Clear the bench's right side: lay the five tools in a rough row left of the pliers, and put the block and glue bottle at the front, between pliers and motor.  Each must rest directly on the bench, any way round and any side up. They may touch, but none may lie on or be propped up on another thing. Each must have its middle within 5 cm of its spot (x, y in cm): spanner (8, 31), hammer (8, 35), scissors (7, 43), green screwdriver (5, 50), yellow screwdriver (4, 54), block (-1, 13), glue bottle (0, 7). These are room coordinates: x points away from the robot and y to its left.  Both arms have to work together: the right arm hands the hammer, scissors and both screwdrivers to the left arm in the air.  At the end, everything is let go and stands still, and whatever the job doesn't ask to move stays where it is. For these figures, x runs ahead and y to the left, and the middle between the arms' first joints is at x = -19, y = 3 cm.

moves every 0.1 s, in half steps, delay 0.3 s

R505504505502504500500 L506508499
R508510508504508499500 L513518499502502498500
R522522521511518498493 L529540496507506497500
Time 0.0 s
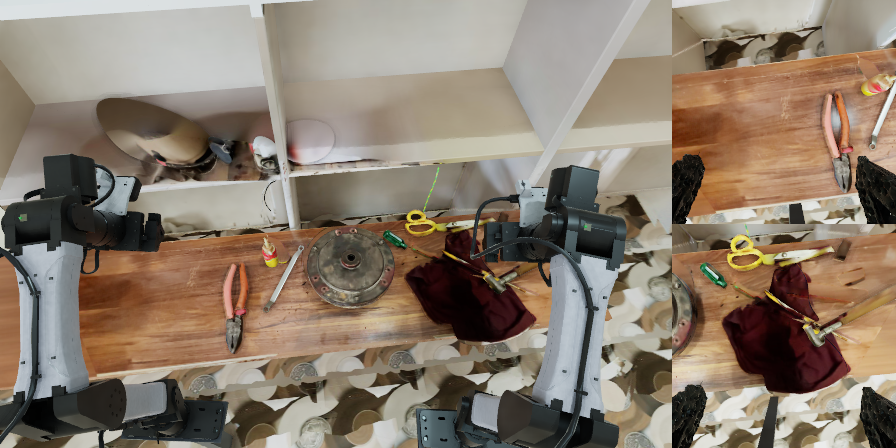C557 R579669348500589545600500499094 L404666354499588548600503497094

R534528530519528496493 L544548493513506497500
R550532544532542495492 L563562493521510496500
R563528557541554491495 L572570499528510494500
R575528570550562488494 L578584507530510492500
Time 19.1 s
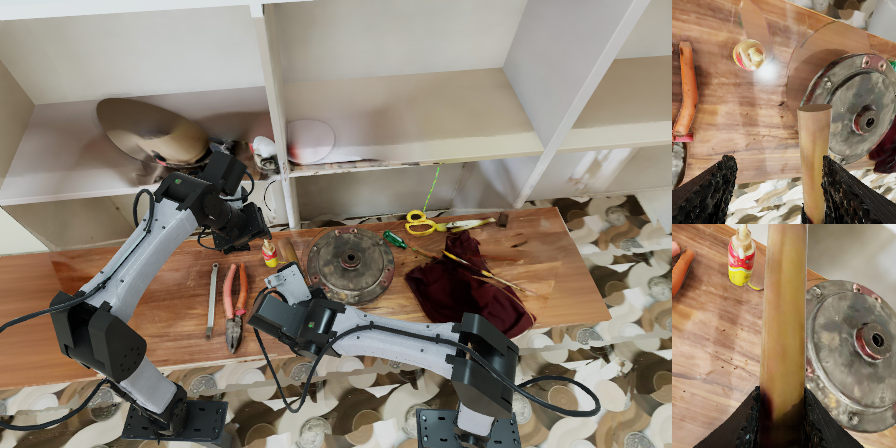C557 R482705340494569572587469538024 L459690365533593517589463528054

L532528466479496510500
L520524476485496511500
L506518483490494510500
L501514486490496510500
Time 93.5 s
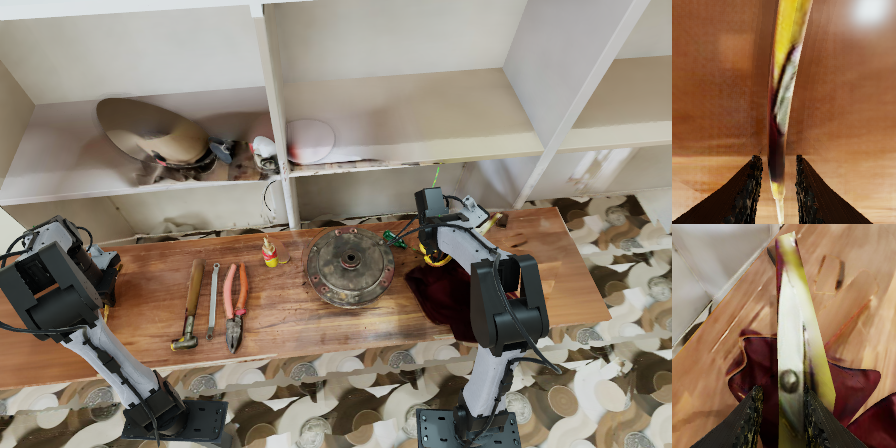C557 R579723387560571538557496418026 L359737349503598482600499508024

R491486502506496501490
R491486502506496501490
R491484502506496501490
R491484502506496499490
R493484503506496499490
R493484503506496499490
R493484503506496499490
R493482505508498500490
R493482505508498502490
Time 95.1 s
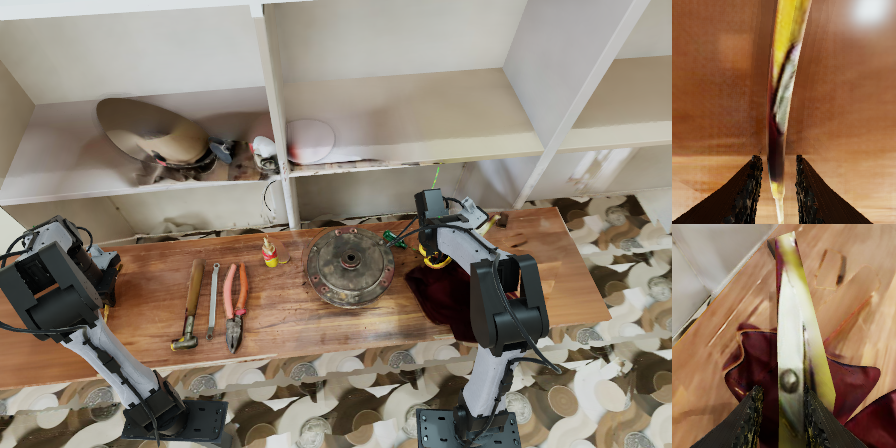C557 R579724385559572537558495419026 L359737349503598482600498508024

R426402418513460495490 L583404496500492492507
R415416412510458492490 L613416498499488485500
R406430408510456490490 L637432501498484481505
R405434410511456486490 L647440504498480479500
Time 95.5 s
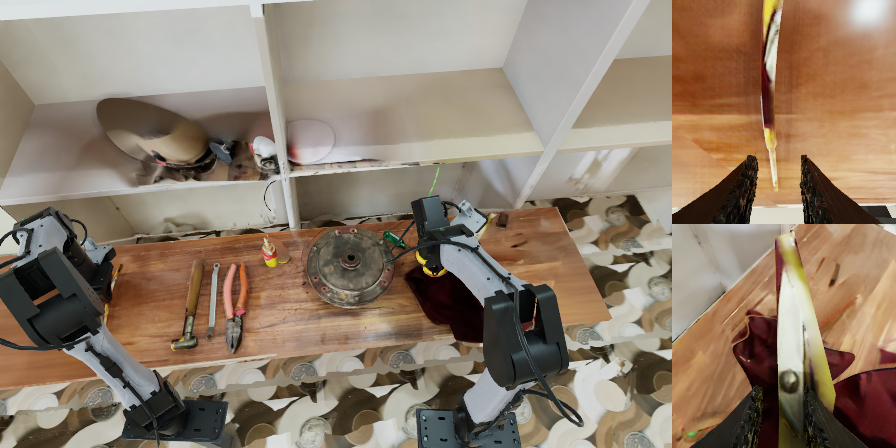C557 R572713376554570547568497427026 L362726348502598483600500508030

R405440420514458485490 L653446503497478477505
R405444428516460485490 L656450499497476477500
R399448447516464485490 L654452497495474474506
R396452461518464485490 L654452497495472476500
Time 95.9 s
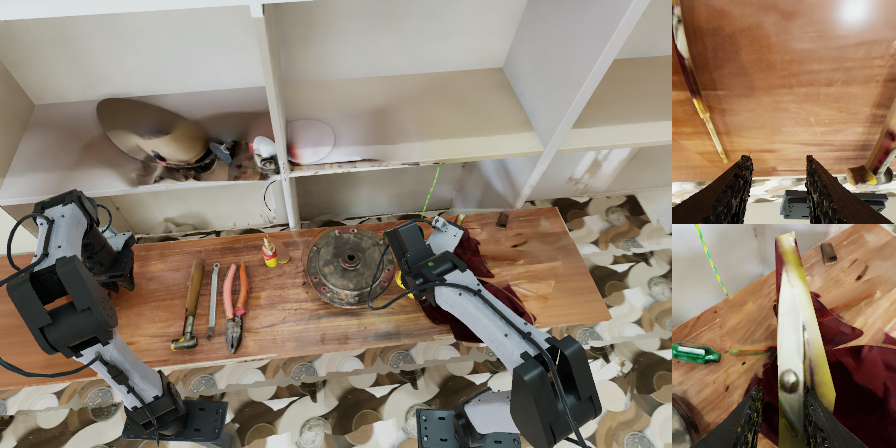C557 R554704362540567562585497448026 L380716350507598484599495510036

R387450481519466488490 L653450495493472476505
R375446499523466491490 L652448499495472476500
R365446509522464493490 L651444502497472475505
R359444510524460495490 L648440508499472475500
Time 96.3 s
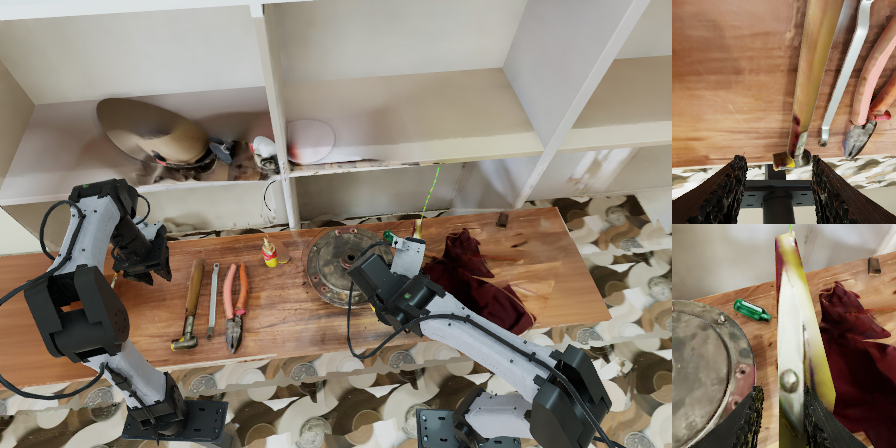C557 R534700353527563573596491472026 L403710352516597484598487516043

R354440513523460497490 L648438508499472475506
R348436514525458499490 L648440508497472477500
R357446509521460498490 L648440508497472477505
R369456502519460498490 L648442508495472476500
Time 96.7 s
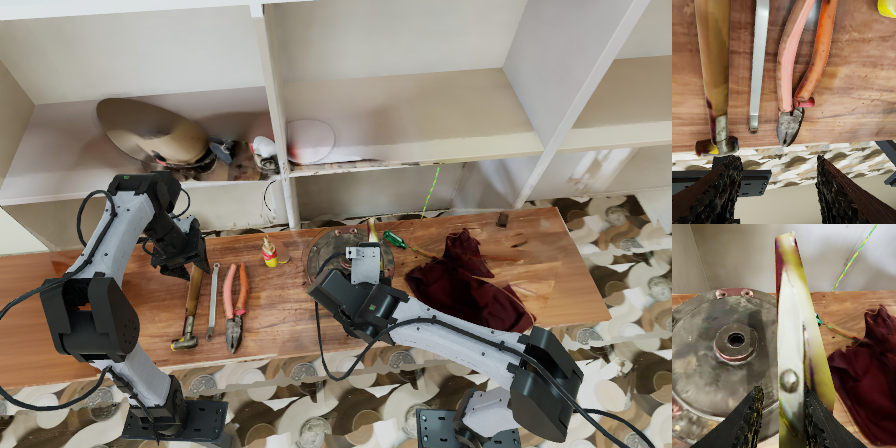C557 R514699351515559579598483494026 L426704353525596484595479523048

R394474489511464496490 L641454510495474478500
R408490480505466495490 L634468513496476481500
R429510470497470495490 L621494516497480487500
R443524463491474494490 L613512519499484494500
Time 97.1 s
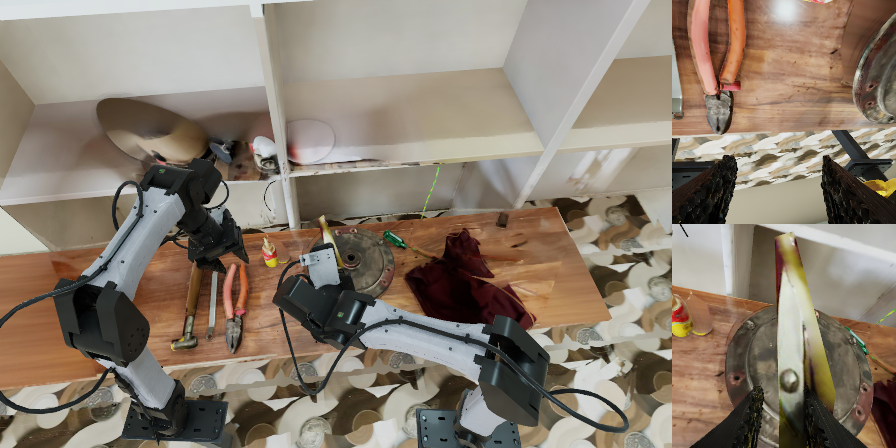C557 R494698350501555583596476515026 L448695353533594488591472530054

R457526464489478495490 L591526522504488499500
R465526464489482495490 L573532524508490502500
R475518472491486496490 L547528527509492504500
R482512478495490497490 L531530525509494504500
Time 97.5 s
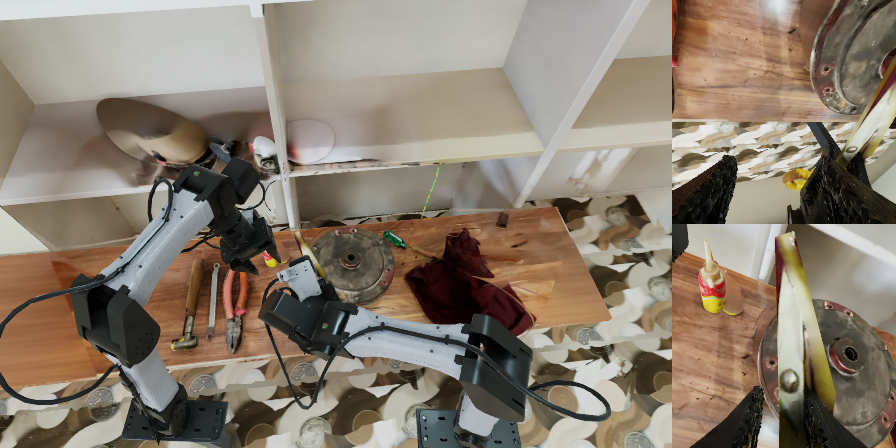C557 R486704345494559580591469529026 L465693352536592487589470535054

R487502485498492500490 L520528523505496503500
R488494491500494502490 L514524519
R489492494501496504490 L513522517
R489492494 L513520515
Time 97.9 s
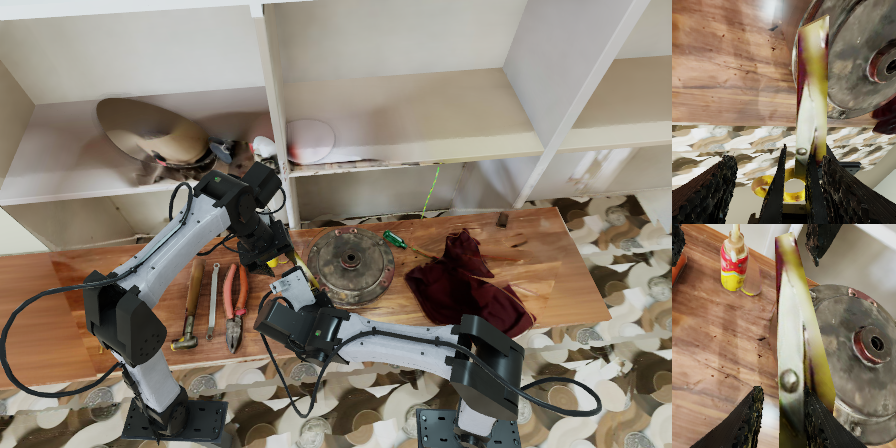C557 R484708342492564577587467536026 L471695352535593490589471536054

R491492494 L513520515
R489490494 L512520513
R489490494 L512520513
R491492494 L511520515
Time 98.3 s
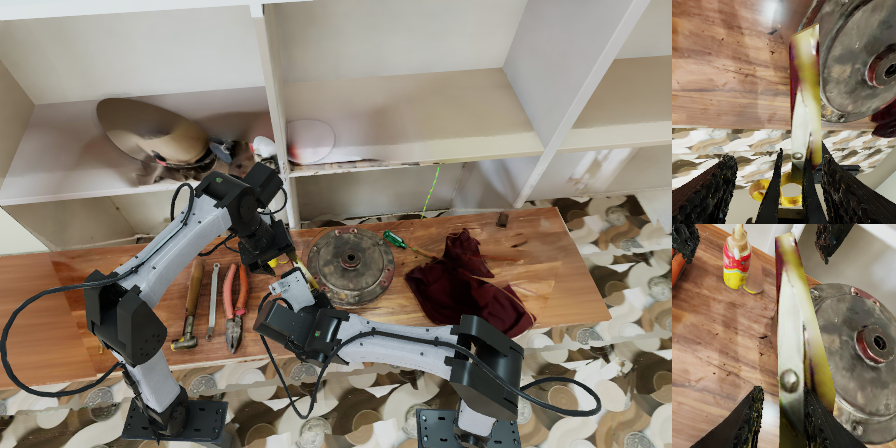C557 R483709341492564576587467537026 L471696352534593491588471536054

R491492496 L512520513
R491490496 L512520513
R491490496 L512520513
R491492496 L512520513
R491492496 L512520513
R491490496 L510518512
R491490496 L508512510
R491492496 L503504505
R491490496
R491490496
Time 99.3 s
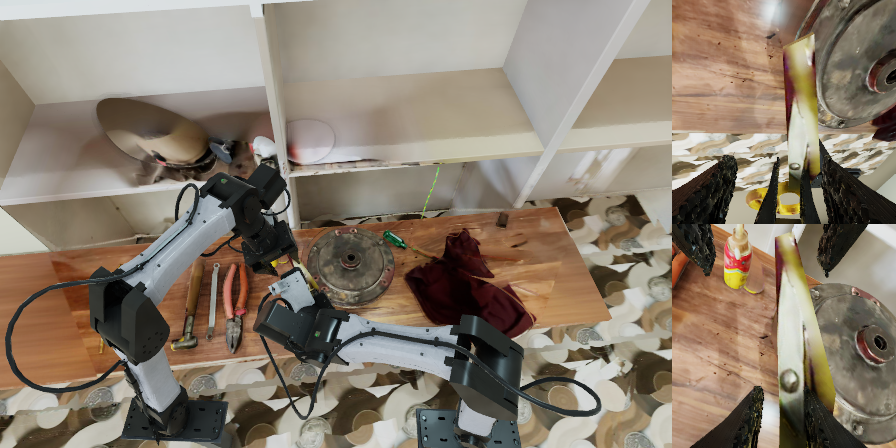C557 R483709341492564576587467537026 L472698354534594491589471536054

R491492496
R491492496
R491490496 L507504497
R491490496 L511512496
R491490496 L520526492
R491492496 L526536491
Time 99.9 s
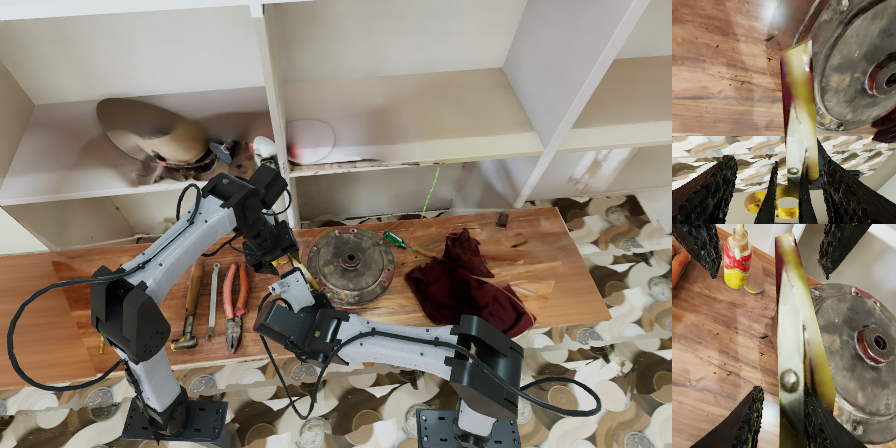C557 R483709341492564576587467537026 L473699354534594491589471536054

R491490496 L530540492
R491492496 L532538495
R491492496 L524526501505498495500
R491492496 L517516506505498495500
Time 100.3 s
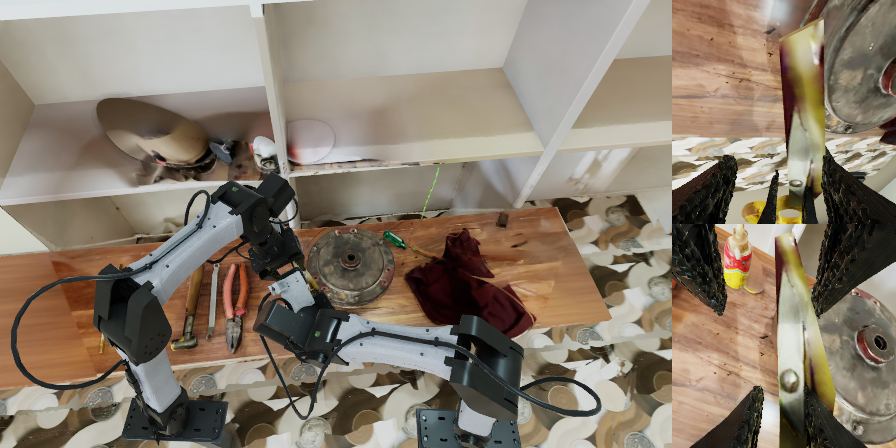C557 R483709341492564576587467537026 L475704351533594489589473536054

R491492496 L510502508505498495500
R493490496 L507496508505498495500
R492492498 L505494505503498497460
R494492501 L503494503502500498460
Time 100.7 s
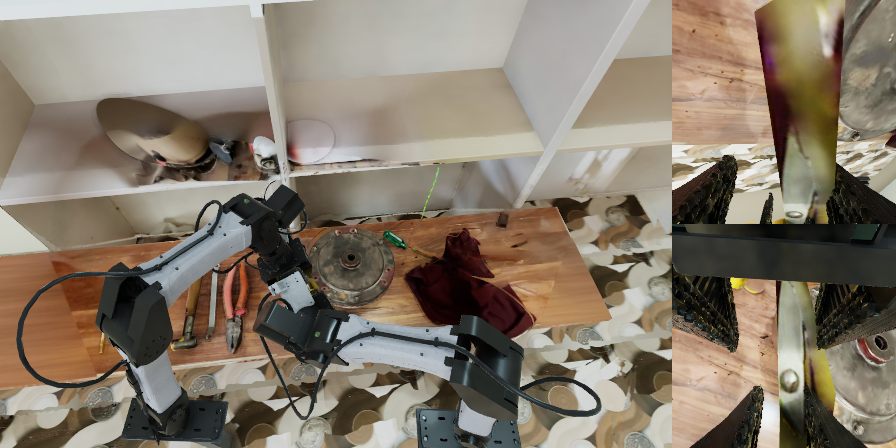C557 R483709341492564576587467537026 L479709350533594489589472536054

R496492501 L502492502502500498465
R494492501 L503492503503500497481
R494492501 L503492503503500497482
R494492501 L503492503503500497482
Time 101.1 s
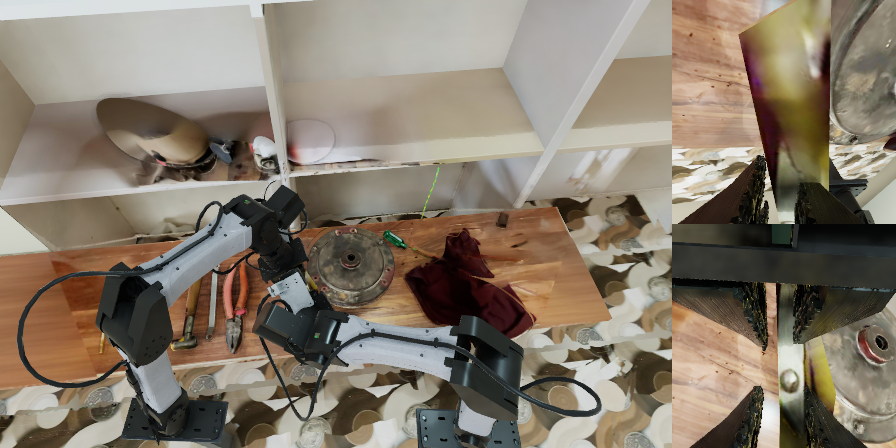C557 R483708341492564577587467537026 L479710350534594490589472537019

R494492501 L503492503
R494492501 L503492503
R494492501 L503492503
R494492501 L503492503
R494492501 L503492503
R494492501 L503492503
R494492501 L503492503
R494492501 L503492503
R494492501 L503492503
R494492501 L503492503
R494492501 L503492503
R494494501 L503492503
R494494499 L503492503
R496494499 L503494503
R496494499 L504494501
R496496499 L504496501
R496496499 L504496501
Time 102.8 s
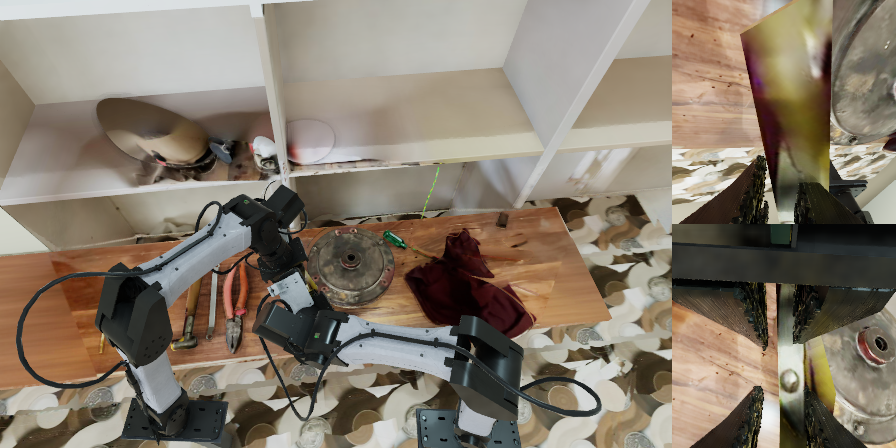C557 R483708341491563577587467537026 L479710351533594491589472537019

R496496499 L504496501
R496496499 L504496501
R496496499 L506496501
R496496499 L504496501
R497496497 L504496501
R496496499 L504496501
R496496499 L504496501
R497496497500498502528 L504496501
R497496497500498502528 L504496501
R498496498498498502524 L504498499
R506500499 L495502493
R511500498 L494502490495500505490
R511500498 L494502490495500505490
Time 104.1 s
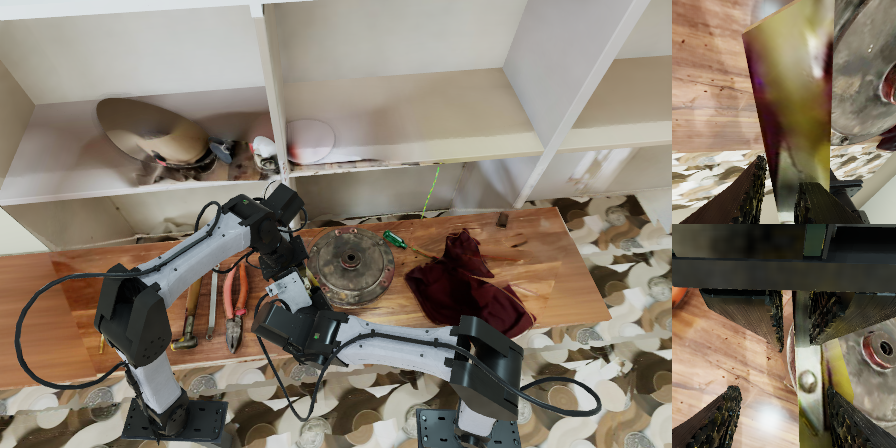C557 R481708341489563577587469538052 L480709352536593493588469536019

R511500498 L494502490495500505490
R511500498 L494502490495500505490
R510492492 L494502490495500505490
R509484486 L494502490495500503490
R512464472 L493504494
R515444460 L491506496
R535432463500500502500 L476506497495502505490
R561430473502498502500 L462506496494504507490
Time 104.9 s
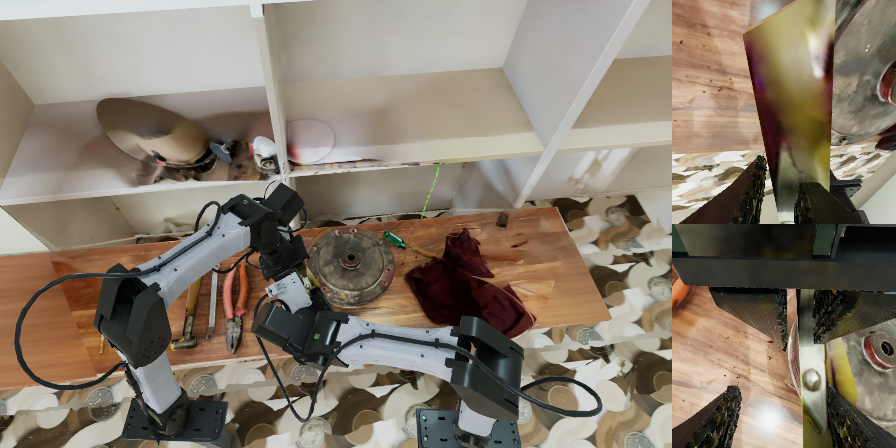C557 R481707340489563577586468539052 L480709352536593493588469536019

R598450501502496500500 L433498489494510511490
R620478520501490496500 L406492481493514515490
R637510547499484494500 L377480471490520518490
R637518567500480498500 L360476459489524522490
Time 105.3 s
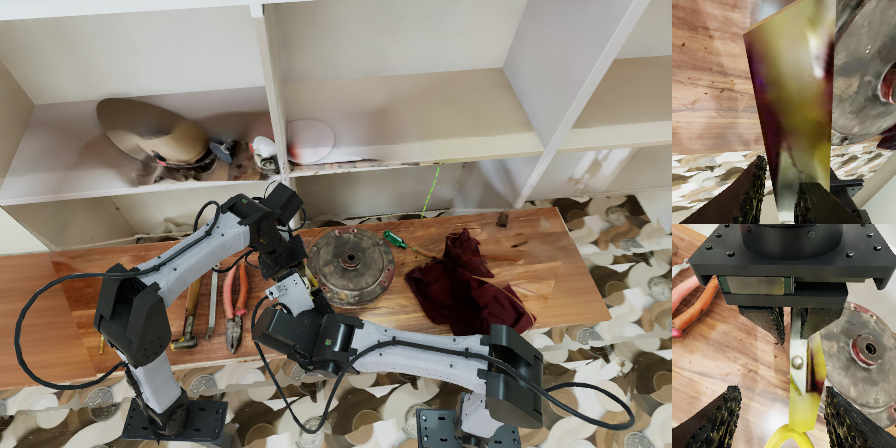C557 R483695334481562576587474542052 L479709353536593493588469535019

R626516569502472502500 L345482460486528526490
R613510566505464507500 L336490462486532528490
R601508563505458507500 L332504471485534531490
R595512562505454507500 L331508479485536531490
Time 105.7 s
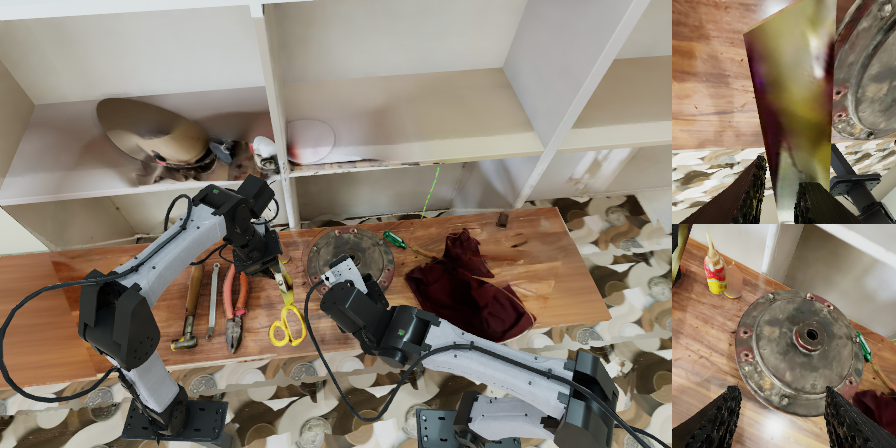C557 R507694342477562576586476545052 L463705353532594491591472530019

R572520565504452509500 L332512484483538531490
R553530567504448511500 L331516485481538531490
R519544580503446513500 L333524486477538532490
R500560592503446515500 L336532484473538531490
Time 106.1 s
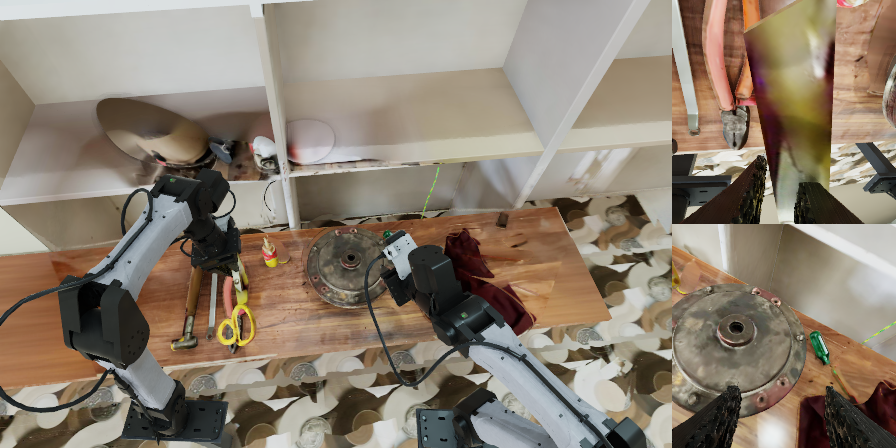C557 R531694355470559575584479550052 L440703354522597488596480521019

R480560608504450517500 L346536483471536528490
R473544623512454519500 L357540481472534527490
R474532629518462518500 L378546477473530521490
R483536623517468518500 L396552477474526517490
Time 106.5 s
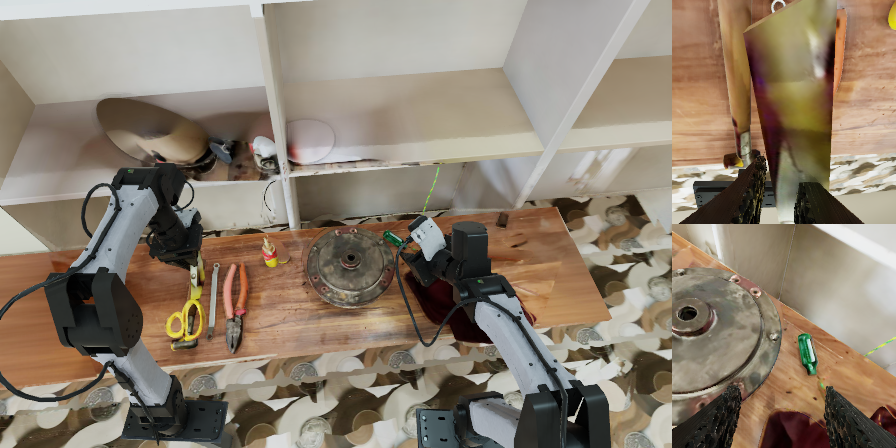C557 R540705368454560565575487565052 L417705358511598487599490510019

R493542597511476517500 L420556480479520514490
R502546576503482513500 L436560484481516512490
R508542547500488510500 L453556481479512510490
R512540529496494507500 L462550477478508507490
